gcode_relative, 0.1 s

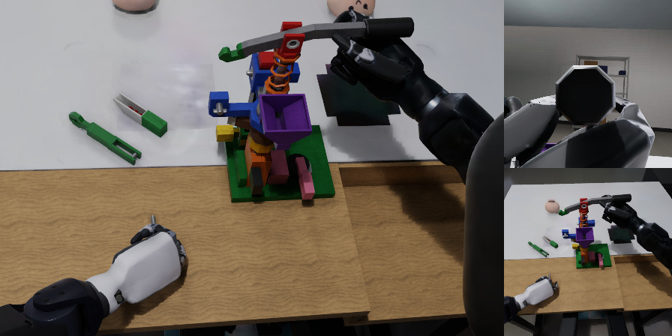R 518 -19 353, -8 90 42, 100 7 6, 9, tips -3 100 166, -3 129 182, -16 93 120, -33 96 122, -55 97 120. L 389 201 12, 76 10 -64, 12 -99 0, 48, tips -1 104 160, -1 174 167, 8 104 106, 27 105 107, 46 109 110. Camera 3 195 849, 53 -16 -83, -9 -99 13

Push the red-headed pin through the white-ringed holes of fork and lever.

T1 G91 G1 X0.0 Y0.0 Z0.0 A0.0 B0.0 C0.0 S0.0
T2 G91 G1 X-0.3 Y-0.3 Z-0.3 A0.0 B0.0 C0.0 S0.0
T2 M100 (thumb) 0.6 7.0 -1.9
T2 M100 (index) 0.9 -15.9 0.5
